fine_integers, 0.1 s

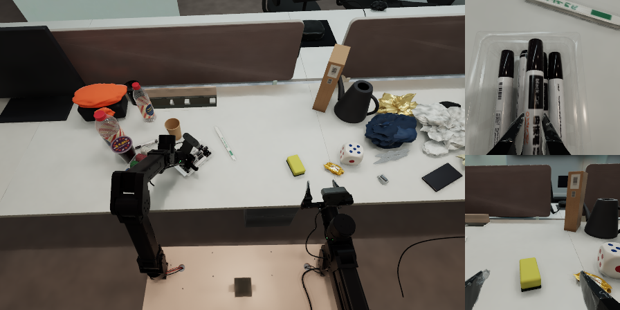R 245 -285 161, 100 6 0, 6 -100 0, 88. L 448 198 34, 47 -46 -75, -70 -72 0, 16. Camera -145 14 969, 54 1 -84, -1 -100 -2
24509,-28493,16131,-21867,-677,-21963,8780,44841,19788,3438,25141,-10218,9392,1610

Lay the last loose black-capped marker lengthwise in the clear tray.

24508,-28489,16147,-21862,-680,-21967,8780,44997,20155,2934,25332,-10108,9385,0
